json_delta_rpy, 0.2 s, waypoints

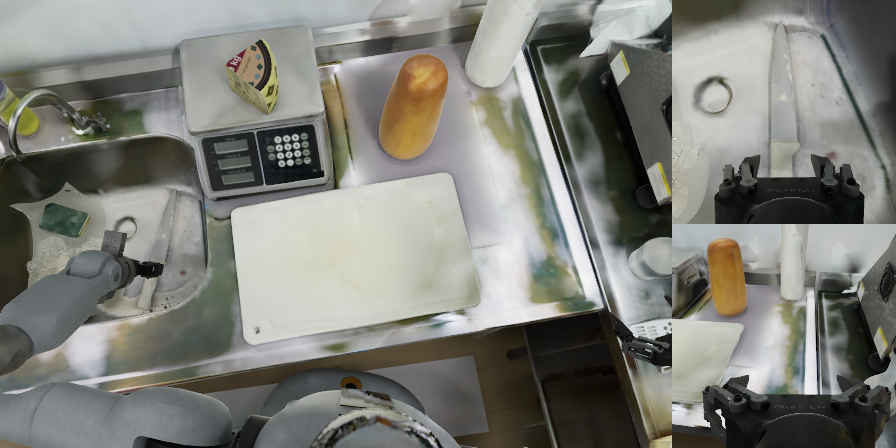R 309 -450 477, 76 32 -57, 40 -92 0, 102. L 344 554 58, 31 0 -95, -3 -100 -1, 62. Camera 87 41 1405, 30 4 -95, 13 -99 0

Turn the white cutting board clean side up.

{"left": {"position": {"x": -6.8, "y": -24.1, "z": 3.0}, "rotation": {"roll": -9.8, "pitch": -0.5, "yaw": 3.9}, "grip": 0.62}}
